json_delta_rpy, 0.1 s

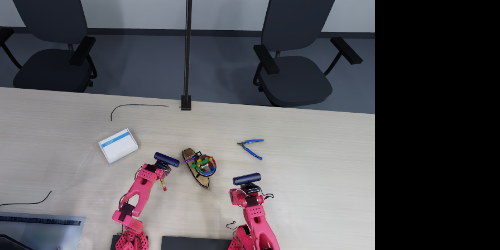R 157 -145 91, 45 11 -89, 19 -98 -2, 12. L 218 112 68, 27 -7 -96, -39 90 -18, 10. Camera -105 24 878, 57 0 -82, 4 -100 3

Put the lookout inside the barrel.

{"right": {"grip": 0.09}, "left": {"position": {"x": -4.7, "y": -6.0, "z": 7.6}, "rotation": {"roll": -5.3, "pitch": -2.5, "yaw": 7.0}, "grip": 0.00}}
